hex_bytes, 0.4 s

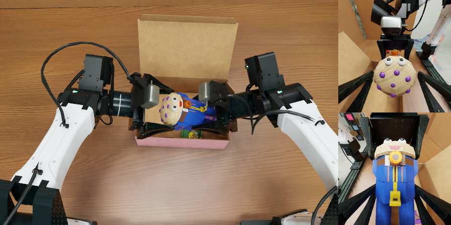R 69 703 260, -87 50 0, 1 3 100, 66. L 2 675 259, 96 27 -1, 0 -3 -100, 87. Camera 902, 0 94 35, 100 0 0

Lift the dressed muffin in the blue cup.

7F38058088047F5807B847FC8008008017F97FA75D
